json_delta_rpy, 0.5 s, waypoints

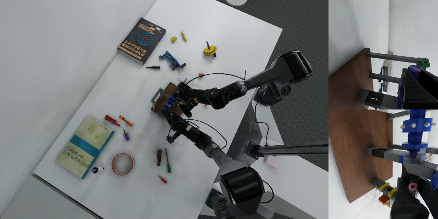R 403 -41 124, 69 -6 -72, 71 -9 70, 26. L 415 77 118, 95 -16 -26, 26 -3 97, 16. Camera 321 237 876, 13 -22 -97, -87 -49 0

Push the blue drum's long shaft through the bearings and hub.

{"right": {"position": {"x": -0.1, "y": 0.0, "z": 0.0}, "grip": 0.15}, "left": {"position": {"x": -3.2, "y": -16.8, "z": -0.4}, "rotation": {"roll": -0.8, "pitch": -8.0, "yaw": 0.7}, "grip": 0.00}}
